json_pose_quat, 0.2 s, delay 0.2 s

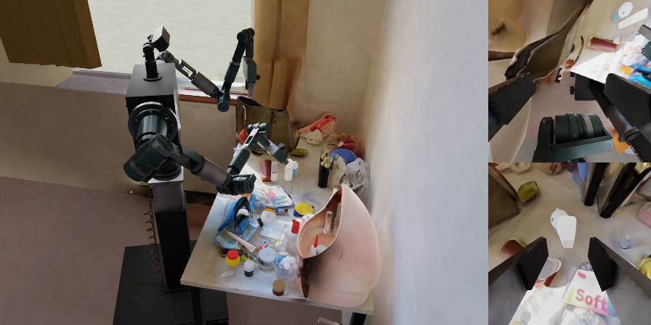R 542 108 140, 58 26 -77, 41 -91 -1, 46. L 423 404 378, -1 -2 -100, 1 -100 2, 80. Camera 149 -1369 1162, 11 82 -56, 99 -14 0
{"right": {"position": [0.542, 0.108, 0.140], "rotation": [0.073, -0.921, -0.195, -0.329], "gripper": 0.046}, "left": {"position": [0.423, 0.404, 0.378], "rotation": [0.012, 1.000, 0.004, -0.003], "gripper": 0.080}}

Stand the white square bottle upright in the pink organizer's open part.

{"right": {"position": [0.548, 0.114, 0.137], "rotation": [0.075, -0.920, -0.192, -0.332]}, "left": {"rotation": [0.013, 1.000, 0.003, -0.003]}}
